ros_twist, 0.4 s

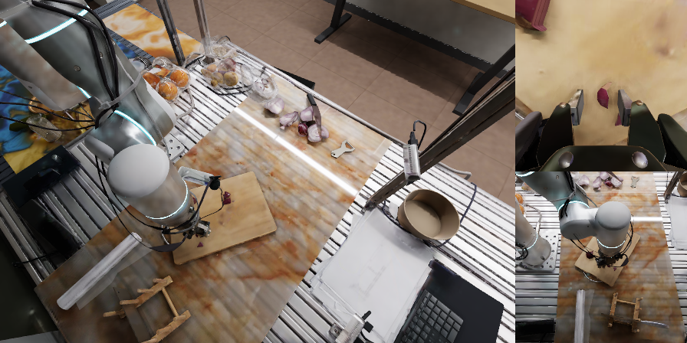R 392 -79 31, 0 0 -100, 91 42 0, 40. Camera 658 -83 790, -31 34 -89, 75 67 0

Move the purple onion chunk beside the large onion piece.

twist: {linear: {x: -0.003, y: 0.001, z: 0.044}, angular: {x: 0.00, y: 0.00, z: 0.00}}
gripper: {position: 0.040}
